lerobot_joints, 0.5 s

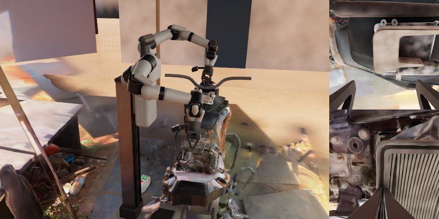R joints -38 73 -36 -103 -66 -78 -49, 410 -370 1004, -1 -19 -98, -13 97 -19, 2. L joints -112 57 -108 -84 -19 -71 -53, 355 292 1157, -13 14 -98, -5 99 15, 71. Torso joints 720. Base. Camera 661 -1640 1674, -28 90 -34, 95 30 0
{"right_j1.pos": -38.4, "right_j2.pos": 73.2, "right_j3.pos": -36.3, "right_j4.pos": -103.0, "right_j5.pos": -65.9, "right_j6.pos": -78.4, "right_j7.pos": -48.8, "right_grip.pos": 2, "left_j1.pos": -111.7, "left_j2.pos": 56.5, "left_j3.pos": -108.0, "left_j4.pos": -84.1, "left_j5.pos": -18.6, "left_j6.pos": -71.5, "left_j7.pos": -52.9, "left_grip.pos": 78, "t1.pos": 720.0, "forward.pos": 0.0, "left.pos": 0.0, "turn_left.pos": 0.0}

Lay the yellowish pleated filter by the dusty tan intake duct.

{"right_j1.pos": -34.7, "right_j2.pos": 81.8, "right_j3.pos": -32.7, "right_j4.pos": -106.0, "right_j5.pos": -86.7, "right_j6.pos": -76.7, "right_j7.pos": -27.1, "right_grip.pos": 0, "left_j1.pos": -111.7, "left_j2.pos": 56.5, "left_j3.pos": -108.0, "left_j4.pos": -84.1, "left_j5.pos": -18.6, "left_j6.pos": -71.5, "left_j7.pos": -52.9, "left_grip.pos": 80, "t1.pos": 720.0, "forward.pos": 0.0, "left.pos": 0.0, "turn_left.pos": 0.0}
